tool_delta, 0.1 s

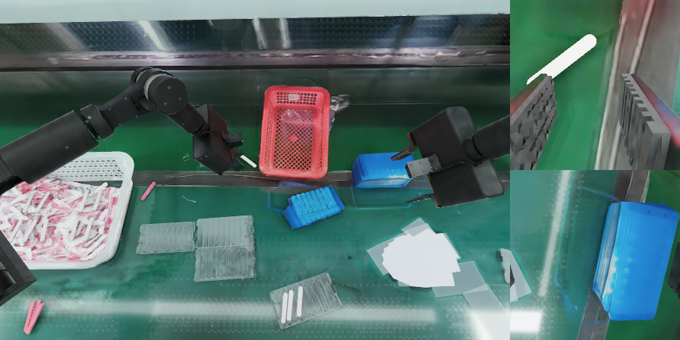R 280 493 289, -27 94 22, -20 -28 94, 80. L -65 585 400, 47 88 2, 14 -5 -99, 32. Camera 619, -3 84 53, 100 4 0

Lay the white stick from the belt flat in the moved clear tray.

R506492507502501500500 L506497507495509508500
